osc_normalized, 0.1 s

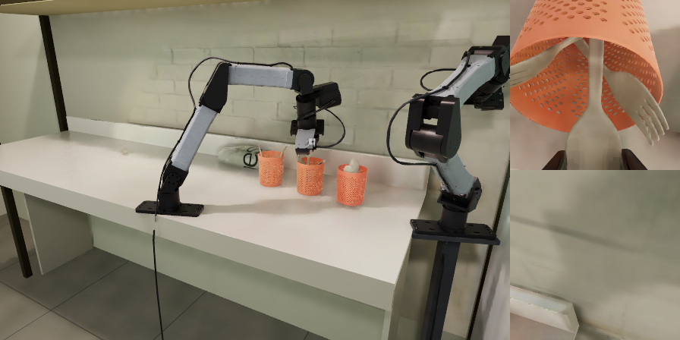R 193 -447 306, 85 -1 -53, -2 -100 -1, 98. L 205 -6 160, 44 -7 -90, 3 100 -6, 25. Camera -943 -29 478, 93 16 -33, 17 -99 -1

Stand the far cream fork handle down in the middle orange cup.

[0.000, 0.000, 0.000, 0.000, 0.000, 0.000, -1.00, 0.001, -0.002, -0.017, 0.008, 0.002, 0.001, 1.00]
